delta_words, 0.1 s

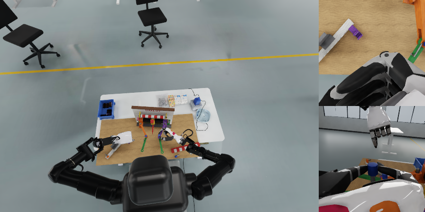R -3 1053 331, -97 8 -21, -22 -7 97, 14, tips -24 126 187, -26 163 194, -32 130 140, -50 131 137, -69 135 136. L -229 1088 301, 3 99 11, 99 -5 12, 22, tips 25 125 189, 26 169 194, 33 132 138, 50 134 137, 68 137 134. Camera 1314, 0 87 49, 100 0 0

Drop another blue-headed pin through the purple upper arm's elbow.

R down 2 near 2 tipaway 0 close 14t500500500 L right 0 tipaway 0 open 6t500500500i500500500
